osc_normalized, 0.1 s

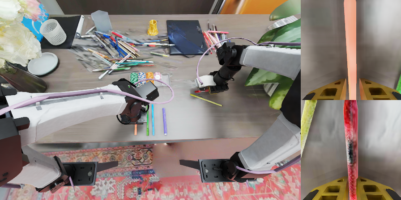R 357 -320 12, 0 -1 -100, 100 7 0, 8. L 203 55 13, 0 0 -100, 1 -100 0, 15. Camera 56 -2 553, 42 -2 -91, -2 -100 1

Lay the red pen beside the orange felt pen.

[0.000, 0.000, 0.000, 0.000, 0.000, 0.000, 1.00, 0.005, -0.003, 0.010, 0.005, -0.005, 0.002, 0.71]
